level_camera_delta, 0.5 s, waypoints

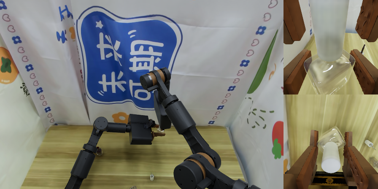R 72 690 548, 0 100 0, 16 0 -99, 29. L 73 729 548, 96 26 11, 12 0 -99, 37. Camera 887, -2 68 74, 100 2 0

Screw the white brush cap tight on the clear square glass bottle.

R500500500500460500494 L500500500500500500463
